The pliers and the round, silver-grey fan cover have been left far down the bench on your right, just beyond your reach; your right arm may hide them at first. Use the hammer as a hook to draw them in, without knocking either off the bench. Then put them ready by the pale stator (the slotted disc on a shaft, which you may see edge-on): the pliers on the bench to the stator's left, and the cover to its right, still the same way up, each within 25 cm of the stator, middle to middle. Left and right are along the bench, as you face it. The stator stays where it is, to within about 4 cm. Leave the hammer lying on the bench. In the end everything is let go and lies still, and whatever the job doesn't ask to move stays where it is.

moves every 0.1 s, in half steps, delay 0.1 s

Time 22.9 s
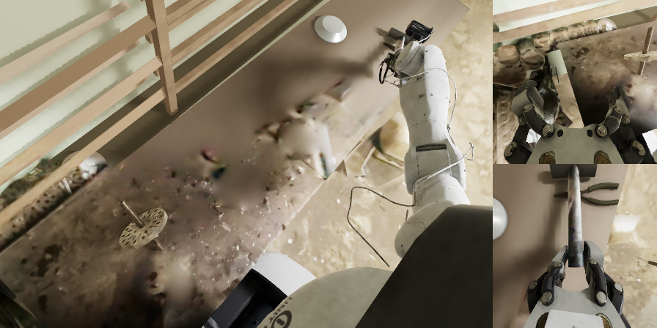C568 R658702423530576558589500454027e628650308 L427675218456555572585498553120e522666140

R522500474498514499490
R489502474498516499490
R469502475500518500490
R452504474500518500490
R446504475500518500490
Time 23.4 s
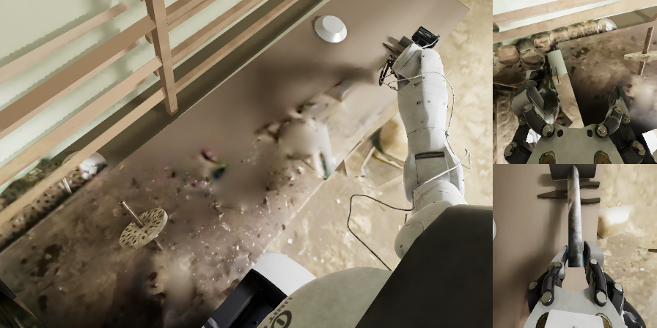C568 R658701416539575553580500440027e629653305 L427675218456555572585498553120e522666140

R444502478500518500490
R443502480500518500490
R442500477500514500490
R440500473500512500490e464530491
R439500465500508500490e448544479
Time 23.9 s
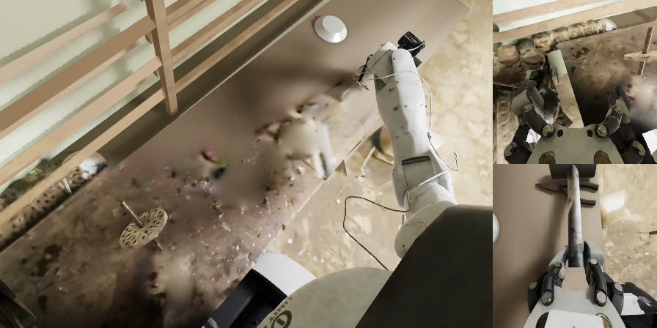C568 R646701410548575545569499428027e624658303 L427675218456555572585498553120e522666140

R434504459501506506490
R457502474
R460502470
R455500457e459536465
R456504465
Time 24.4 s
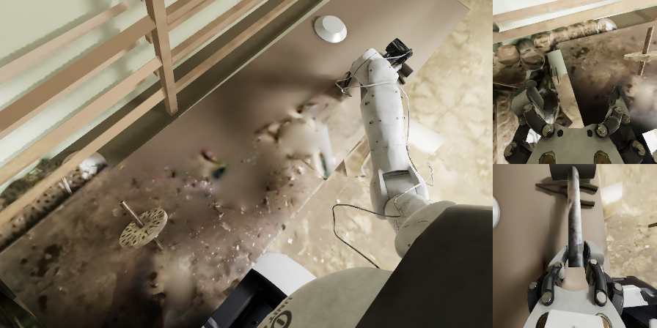C568 R634701401550575543566499425027e614666297 L427675218456555572585498553120e522666140

R456502465
R450500456e462528464
R457504464e455526467
R456504462
R450500456
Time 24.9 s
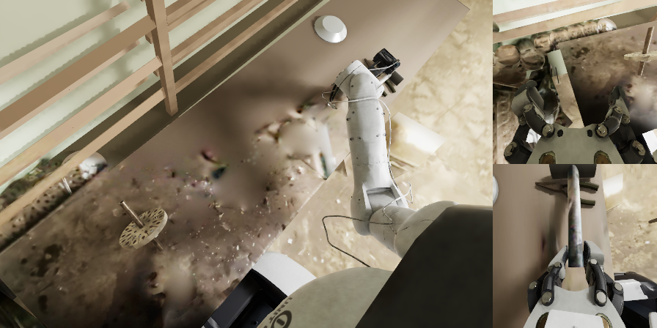C568 R624701391549575544566500425027e605673289 L427675218456555572585498553120e522666140

R457502464e451518466
R457504464e436518463
R449502455
R456502465
R459502465e440508463
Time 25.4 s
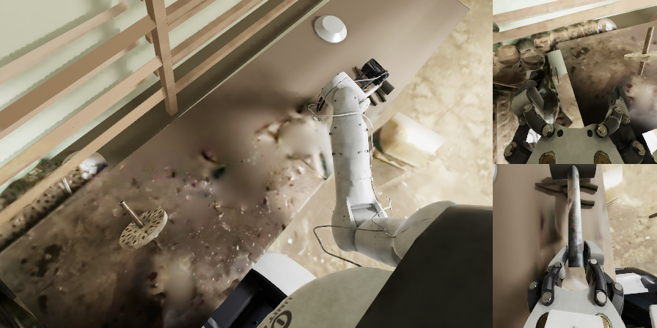C568 R613701381549575544566500425027e594677280 L427675218456555572585498553120e522666140

R460502460e426506458
R453504463
R473502480
R479500485e451494479
R479500482e437492474
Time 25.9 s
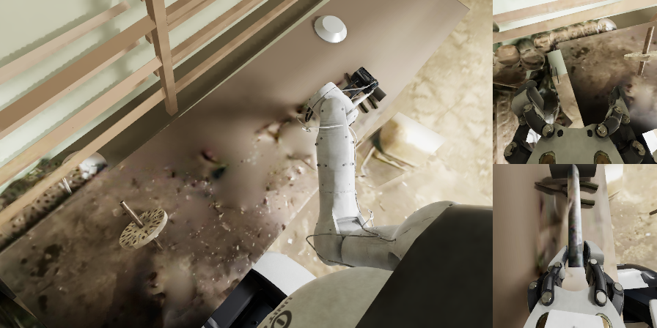C568 R605702374549575544566500425027e583678273 L427675218456555572585498553120e522666140

R474502481
R480502483
R485500487e453488483
R487500491e445484484
R486502489
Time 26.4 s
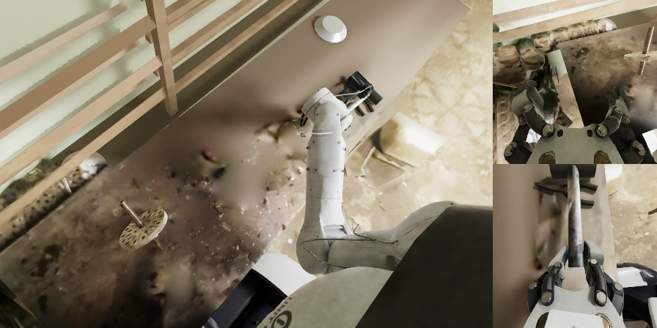C568 R601702370549575544567500425027e572676268 L427675218456555572585498553120e522666140

R487500491
R490500490e459484488
R490500493e456482490
R491500496
R497500498
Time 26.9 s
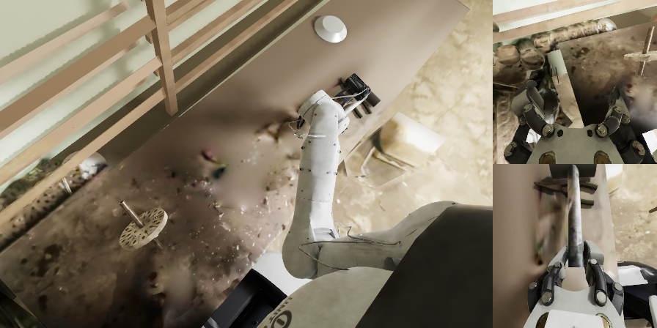C568 R599702368549575544566500425027e564673265 L427675218456555572585498553120e522666140

R497500498
hold
R506500502500496500490
R515500506500490500490
R537500517498482499490
R555500523500476497490
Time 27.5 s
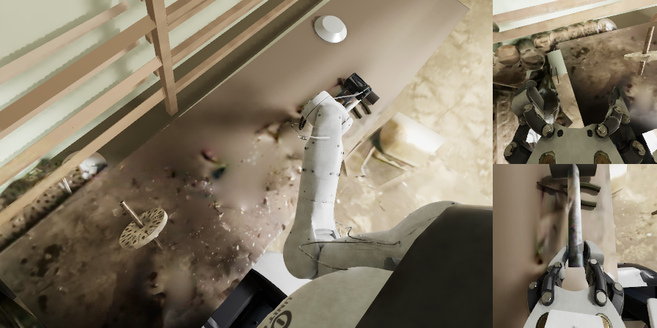C568 R600702370546576546571501429027e566674265 L427675218456555572585498553120e522666140

R567500527502472497490
R572502531502470497490
R553500519502480497490
R553500522502480497490
R558504533501470498490e554508518
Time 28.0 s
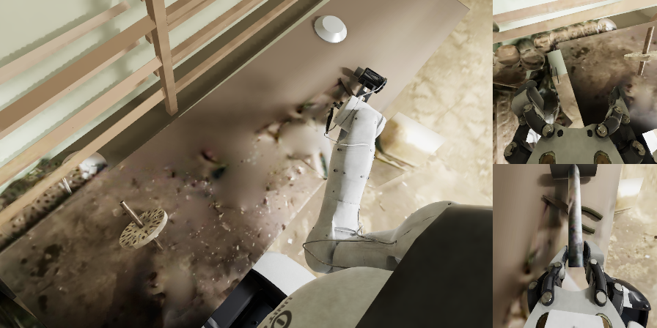C568 R613702377533575557586501449027e580678267 L427675218456555572585498553120e522666140

R549500521500482497490e535504516
R549502521501482498490
R552506534501468498490
R549504521502480497490
R552504521502482497490
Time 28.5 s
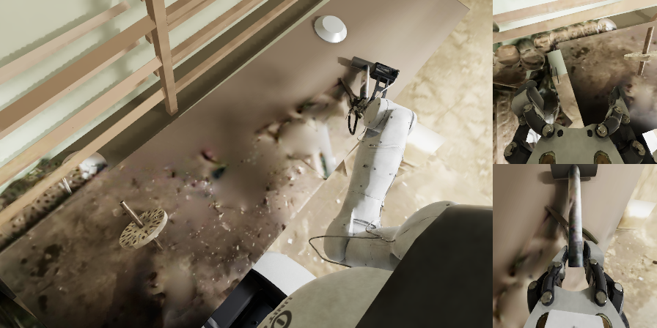C568 R624703385518574565596502471027e592679272 L427675218456555572585498553120e522666140

R553506532501470498490
R546504522500480497490
R551504522500482497490e571488515
R553506532501470498490e591478522
R549504521500480497490
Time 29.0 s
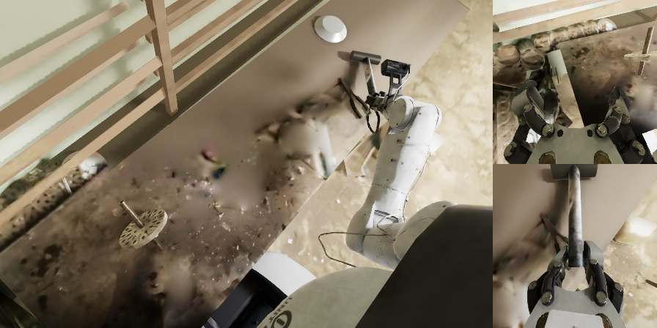C568 R634703392503572569600502494027e606677277 L427675218456555572585498553120e522666140

R552506521500480497490
R553506532501468498490
R546504522501482498490e569468518
R548504523500482500490e572460521
R555510530500468497490
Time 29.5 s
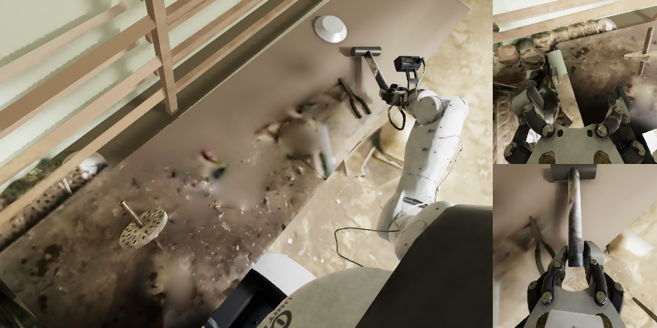C568 R645704399488571570599501515027e623669283 L427675218456555572585498553120e522666140

R545506520500482497490
R531504528500494500490
R523506547500490500490e541446545
R507502562501502498490e523452549
R491506563500514497490
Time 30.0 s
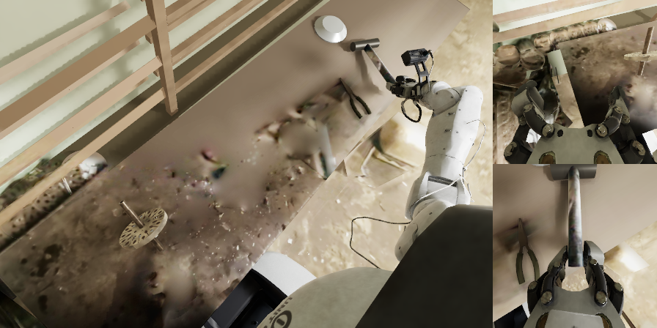C568 R652705409480570568596500529027e633658294 L427675218456555572585498553120e522666140

R482506541500512500490
R474500545502514501490
R470502557502522501490
R467500555502518501490
R467498555503518502490
